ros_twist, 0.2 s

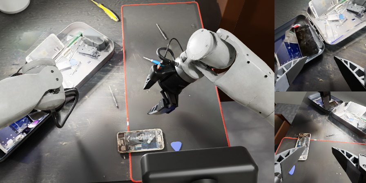R 419 6 105, -4 58 -81, 100 7 -1, 79. L 430 291 75, 32 13 -94, 28 -96 -4, 78. Camera -38 73 910, 52 -3 -86, -6 -100 0

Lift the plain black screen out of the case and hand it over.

right_twist: {linear: {x: -0.025, y: 0.035, z: 0.006}, angular: {x: -0.01, y: 0.01, z: 0.18}}
right_gripper: {position: 0.080}
left_twist: {linear: {x: 0.026, y: 0.051, z: -0.006}, angular: {x: 0.04, y: 0.01, z: 0.20}}
left_gripper: {position: 0.080}
